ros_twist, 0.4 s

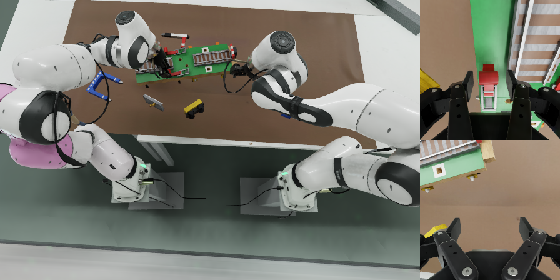R 355 -104 194, 29 18 -94, 0 -98 -18, 82. L 421 232 105, 6 -25 -97, 98 21 1, 47. Camera -195 18 1042, 30 1 -95, 5 -100 1

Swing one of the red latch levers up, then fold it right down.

right_twist: {linear: {x: -0.001, y: -0.001, z: 0.003}, angular: {x: 0.00, y: 0.00, z: 0.00}}
right_gripper: {position: 0.082}
left_twist: {linear: {x: 0.001, y: -0.001, z: 0.000}, angular: {x: 0.00, y: 0.00, z: 0.00}}
left_gripper: {position: 0.047}
